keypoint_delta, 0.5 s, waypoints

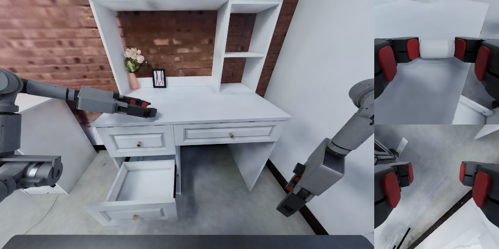R 427 557 256, -2 100 1, 74 1 67, 106. L -191 288 580, 78 43 46, 50 0 -86, 52. Base. Camera 317, 0 56 83, 100 1 0

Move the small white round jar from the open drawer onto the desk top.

R500500500500500500500500500 L500504500495500510506500492 B500500500
